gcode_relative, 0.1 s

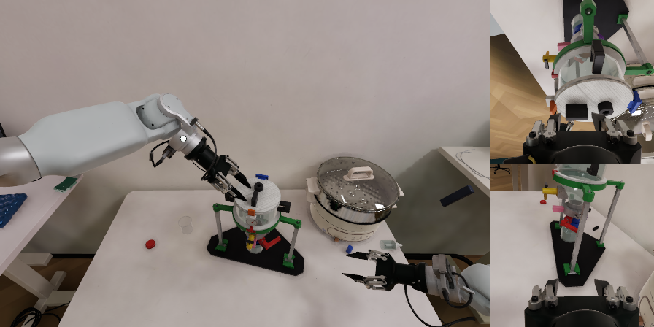R 432 -300 161, 43 73 -54, 90 -42 15, 57. L 534 1 363, -16 -69 -70, 97 -23 2, 48. Camera 100 -9 833, 76 2 -65, 2 -100 -1

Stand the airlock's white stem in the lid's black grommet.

T1 G91 G1 X4.6 Y-11.1 Z-5.7 A-2.6 B0.4 C0.5 S57.9
T2 G91 G1 X0.3 Y0.2 Z1.1 A0.0 B0.0 C0.0 S49.3
